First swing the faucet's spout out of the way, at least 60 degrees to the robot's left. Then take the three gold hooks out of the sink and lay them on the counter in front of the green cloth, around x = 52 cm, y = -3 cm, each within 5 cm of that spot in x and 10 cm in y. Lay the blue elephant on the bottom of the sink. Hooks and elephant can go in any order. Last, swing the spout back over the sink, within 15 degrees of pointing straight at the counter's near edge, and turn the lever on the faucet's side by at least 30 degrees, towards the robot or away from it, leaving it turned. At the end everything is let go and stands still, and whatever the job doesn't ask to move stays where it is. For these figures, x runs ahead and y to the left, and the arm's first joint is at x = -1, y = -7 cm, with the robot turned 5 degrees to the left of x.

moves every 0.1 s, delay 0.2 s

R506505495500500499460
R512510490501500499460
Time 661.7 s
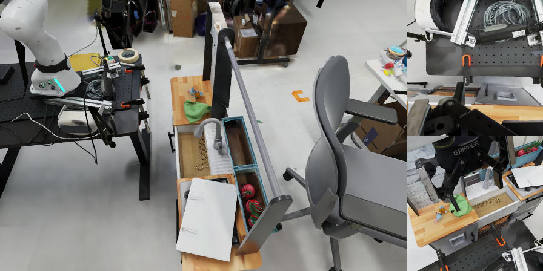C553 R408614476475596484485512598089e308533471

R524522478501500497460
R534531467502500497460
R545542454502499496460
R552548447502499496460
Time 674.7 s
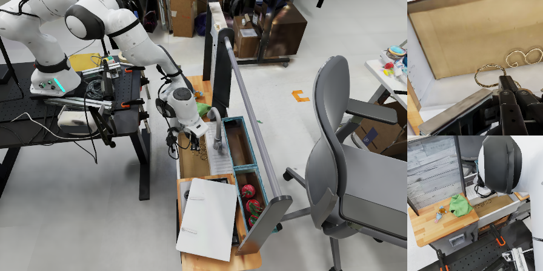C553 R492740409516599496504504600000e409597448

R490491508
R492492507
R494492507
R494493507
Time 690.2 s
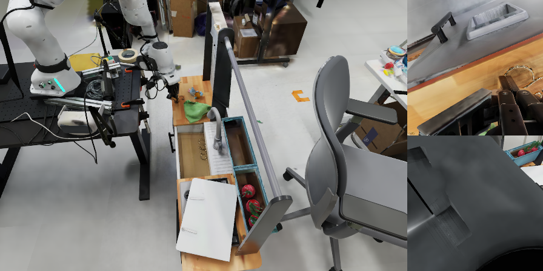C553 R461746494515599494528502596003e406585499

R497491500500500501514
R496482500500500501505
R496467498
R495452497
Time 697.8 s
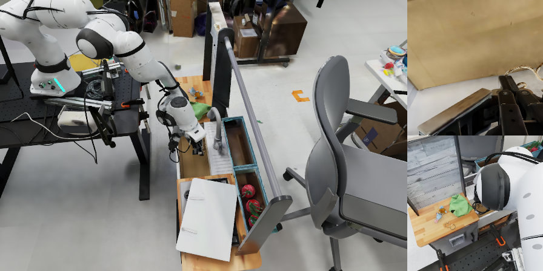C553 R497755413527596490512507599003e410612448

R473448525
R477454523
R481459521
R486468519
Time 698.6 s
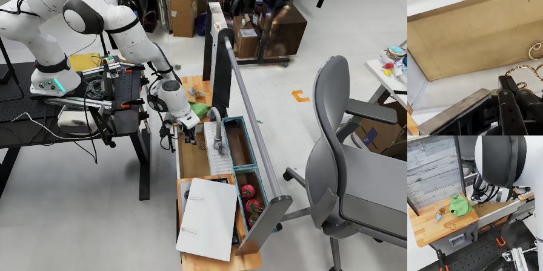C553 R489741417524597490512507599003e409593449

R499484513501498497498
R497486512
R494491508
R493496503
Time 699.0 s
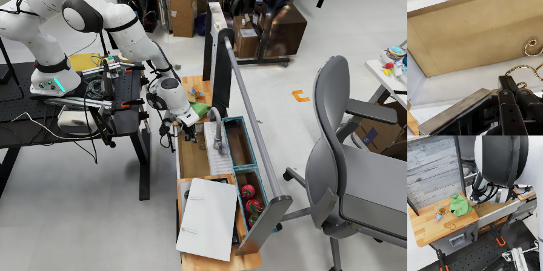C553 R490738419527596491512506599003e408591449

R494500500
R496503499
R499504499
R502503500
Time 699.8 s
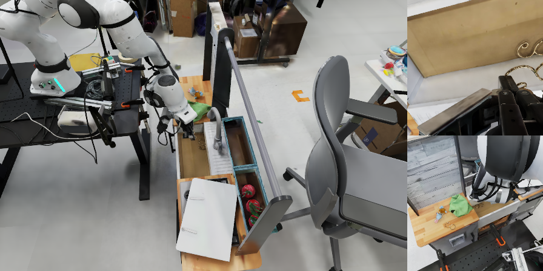C553 R487737420527596492511505599003e407588449

R503502499
R503502499
R503502499
R503502499
R502502499
R502503499
R501502499
hold
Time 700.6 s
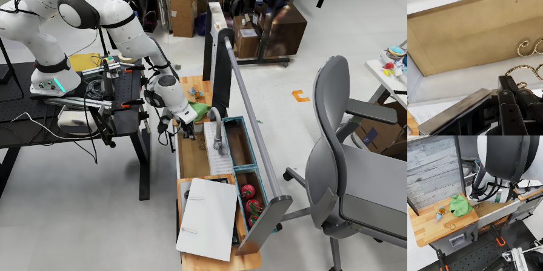C553 R488737420527596492511505599003e407588449

hold
hold
hold
hold
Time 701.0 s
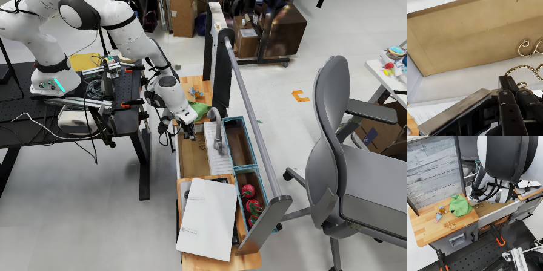C553 R488737420527596492511505599003e408589449

R495498508500500501498
R491497515500500502498
R482495530501501504498
R472492543501501505498
R461486558502502507498
R454479568502502507498
R450475573502503508498
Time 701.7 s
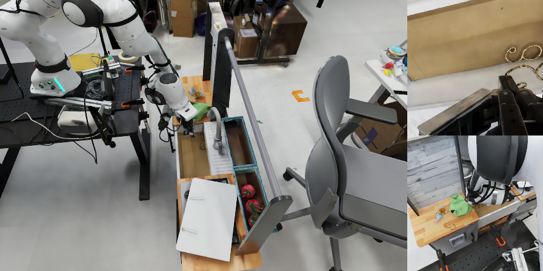C553 R485739431524597493508505600003e408586455

R447473575502503508498
R451475573501503506498
R456478571501503505498
R465484561500503503498
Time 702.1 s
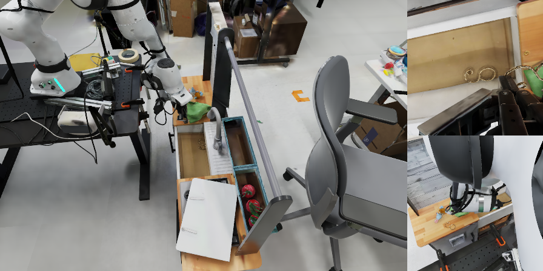C553 R475736454518598496508503600003e408579468

R472489552500503502498
R479503535499503501498
R485515522499503500498
R489526509499503500498
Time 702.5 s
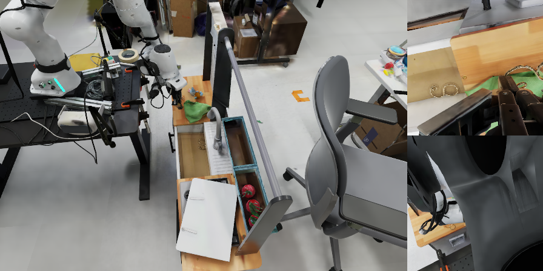C553 R468734473515599496508503600003e406576480

R493536501499503500498
R497535498500503500498
R501530498500503500498
R503519500501503499498
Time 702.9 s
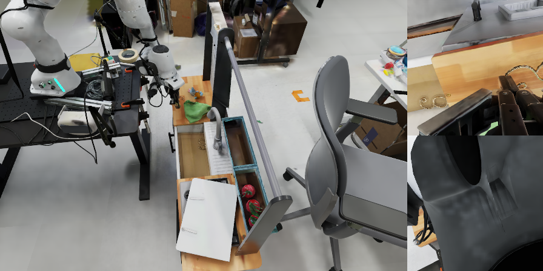C553 R464742476514599495508504600003e408580484

R504509501501503499498
R503503501502503499498
R502500501502503499498
R501499501502503499498
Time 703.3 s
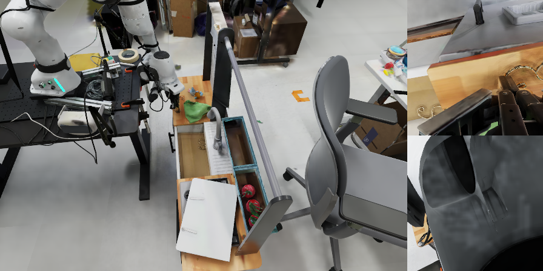C553 R465747475515599494508505600003e409585484

R500500502502503500498
R500500502
R499500502
hold
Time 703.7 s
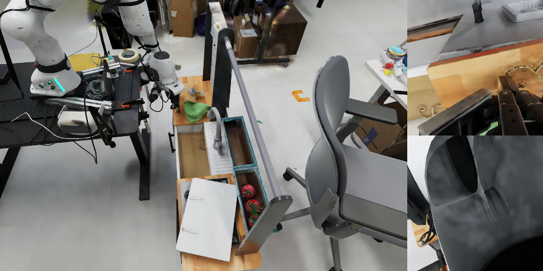C553 R465747475515599495510504599003e410586483

hold
hold
hold
hold
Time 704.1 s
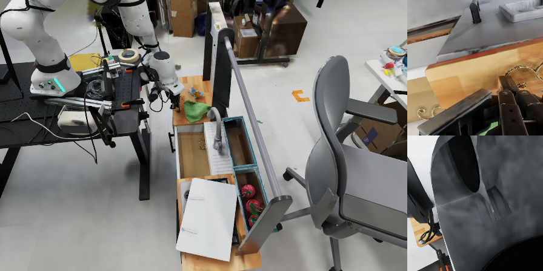C553 R465747476515599496511503599003e410586483

R500499500500499500516
R500499500500499500516
R499490500500499500514
R498481500500499500505
R497467497
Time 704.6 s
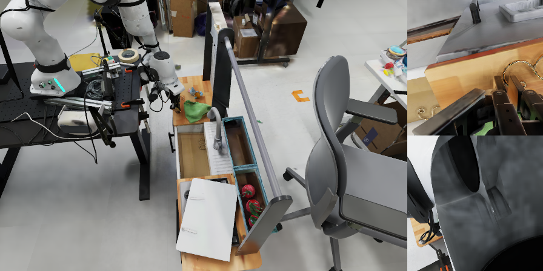C553 R465747476515599496511503599019e409585482

R494455493
R494456480
R493462467
R497476447499499503500
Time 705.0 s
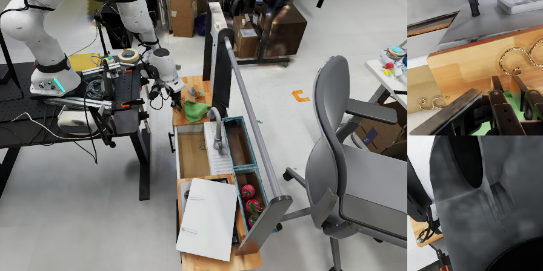C553 R467739475517598496511502599018e408581480

R501489432499497502500
R513504428500493500500
R526514431501489498500
R544530446502483495500
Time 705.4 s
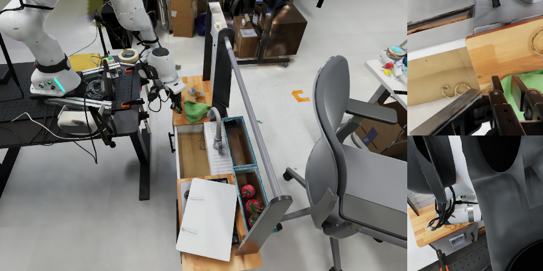C553 R469734458517598495511503599018e407577470

R558544458502479492500
R559557473502480493500
R556566483502483494500
R545565491501488496500
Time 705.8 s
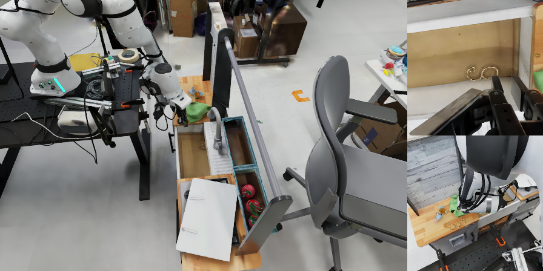C553 R481741442524597500495501600018e408587454

R537561497501492497500
R527549500500495498500
R521537501500496499500
R515524501500496500500
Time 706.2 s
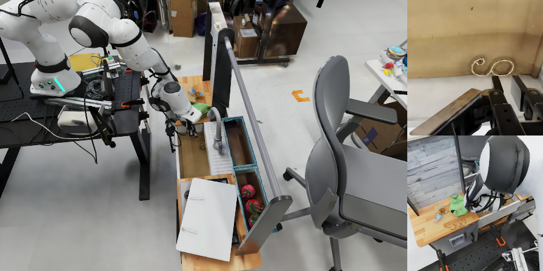C553 R491757439527596504488500599018e410604447

R510514500499496500500
R507508501499496500500
R503505502499497501500
R501505503499497501500
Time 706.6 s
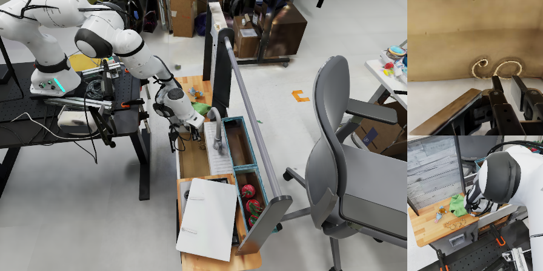C553 R495761439528596504488500599018e410612447

R500505503499497501500
R500505503499497501500
R500504502
R500503500
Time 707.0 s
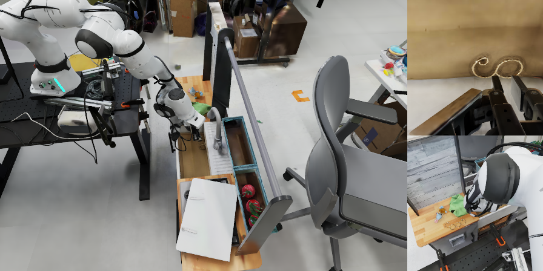C553 R495762440528596504486500599018e410613447

hold
R500500498
R499499497
R499499498
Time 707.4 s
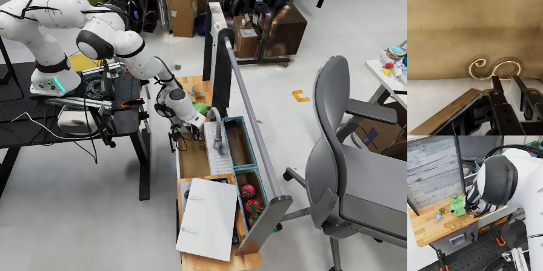C553 R495763440527596504485500599018e410614447

hold
hold
hold
hold
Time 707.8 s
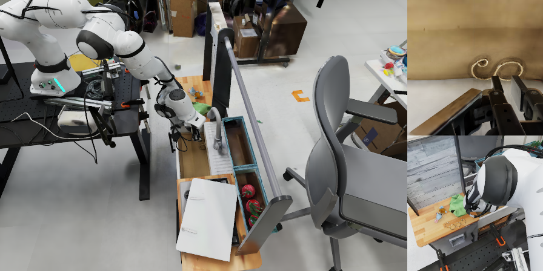C553 R495763440527596504485501599018e411614448

R502507501499505503500
R504514501498509505500
R506516502498511505500
R508518504499508503500
R507519503500506501500
R506519499501504500500
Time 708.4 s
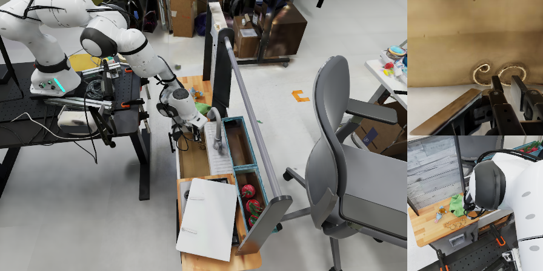C553 R495766440522598500490502599018e412616452

R504518496501504499500
R504516496501504499500
R504515497501504499500
R504512498501504499500
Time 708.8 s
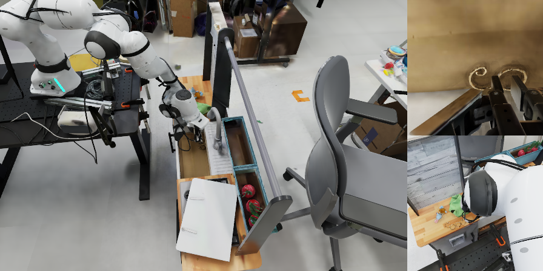C553 R496770440522598499490503600018e412621455

R504510499501503499500
R503509499501503500500
R502507499501503500500
R501506499501503500500
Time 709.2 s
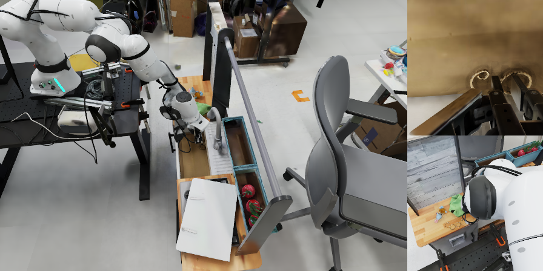C553 R497772440522598499491503600018e411624455

R501505500501503500500
R500505500501503500500
R500504500501503500500
R500503500501503499500
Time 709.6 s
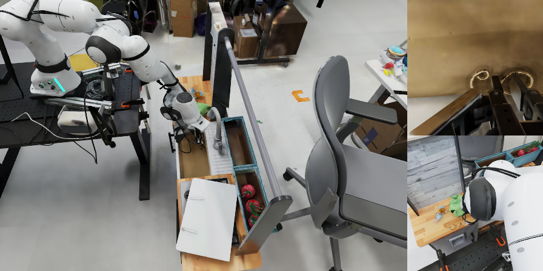C553 R497773440522598499491503600018e411625455

R500503500
R499502500
R499502501
R499502501
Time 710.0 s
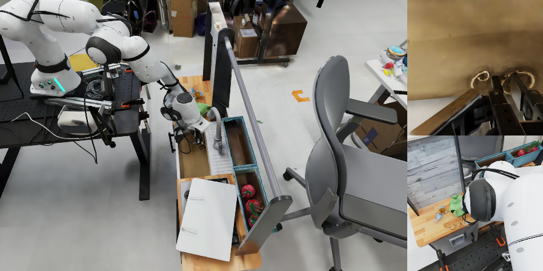C553 R498773440522597500493502600018e411626455

R499502501
R499503501500500500482
R499505501500500500482
R499505501500500500485
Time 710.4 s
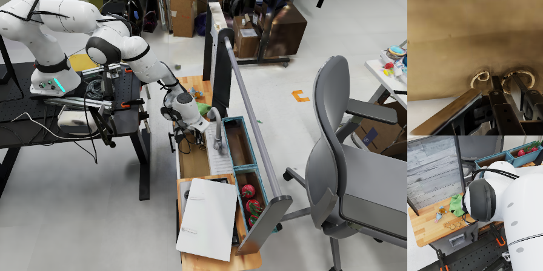C553 R498773440522597500494502600016e411626455

R499504500500500500493
R497495501500499500494
R495486501500499500495
R492471502
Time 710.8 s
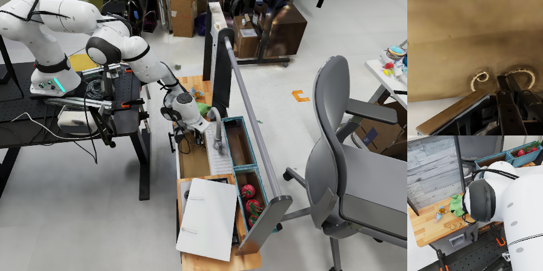C553 R498773440522597499495502600005e411625455

R488455502
R483438502
R478424501
R472419500
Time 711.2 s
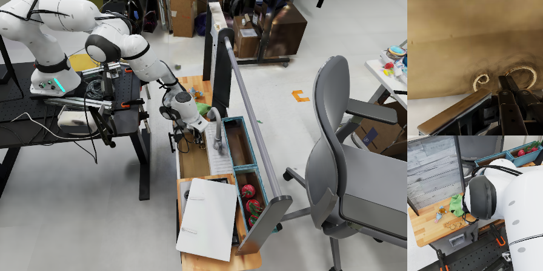C553 R497769439524597499495502600003e411619454

R472436501
R467439502501498502497
R467446503501498502497
R467448503501497501497
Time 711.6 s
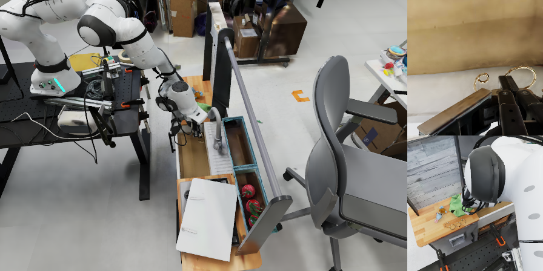C553 R494752438524597498496503600003e411603453

R472454504501497501497
R476459504501497501497
R481469505501496501497
R485476505501496500497
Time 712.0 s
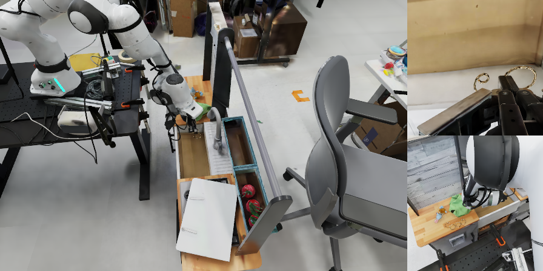C553 R489743437523597498497502600003e410593452

R488482505500496500497
R490485504500496500498
R492485504500496500498
R493485504500496500498
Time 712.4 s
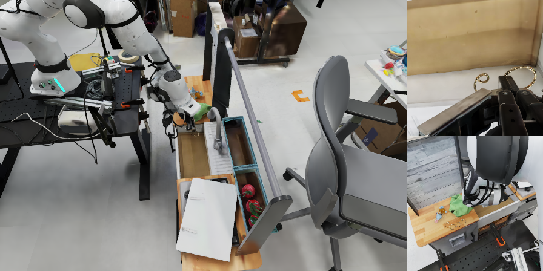C553 R487741437522597499497502600003e408589452

R493486503500497500498
R493490502
R494495501
R496499501
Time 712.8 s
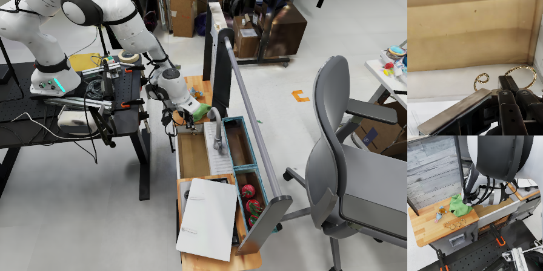C553 R486737438523597499494502600003e408586452

R499502500
R501503500
R502503500
R503503500
